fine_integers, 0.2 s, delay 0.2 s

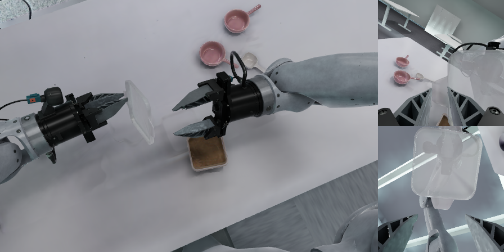R 285 -58 301, 0 98 19, -45 17 -88, 57. L 384 27 249, 12 -98 -18, -84 -20 51, 19. Camera 127 -11 821, 26 -11 -96, -39 -92 0
28495,-5815,30123,-13525,3197,3836,5660,38366,2691,24942,16454,-8070,8266,1898

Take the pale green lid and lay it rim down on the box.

28121,-4962,30225,-12948,3310,4165,5574,38256,2206,25456,15759,-8526,8257,0
